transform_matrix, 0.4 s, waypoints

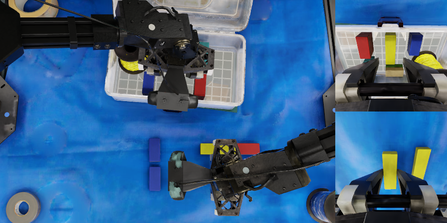R -150 -113 40, 0 -1 -100, 100 -1 0, 26. L 84 -9 93, 0 2 -100, 8 100 2, 45. Camera -159 6 787, 21 0 -98, 0 -100 0
right matrix: 0.007 1.000 0.005 -0.150 1.000 -0.007 -0.010 -0.113 -0.010 0.005 -1.000 0.040; gripper: 0.026
left matrix: -0.997 0.078 0.000 0.084 0.078 0.997 0.015 -0.009 0.001 0.015 -1.000 0.093; gripper: 0.045

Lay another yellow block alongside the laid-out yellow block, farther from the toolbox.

right matrix: 0.010 1.000 0.002 -0.153 1.000 -0.010 -0.008 -0.113 -0.008 0.002 -1.000 0.024; gripper: 0.014
left matrix: -0.995 0.096 0.002 0.085 0.096 0.995 0.007 -0.007 -0.001 0.007 -1.000 0.061; gripper: 0.046
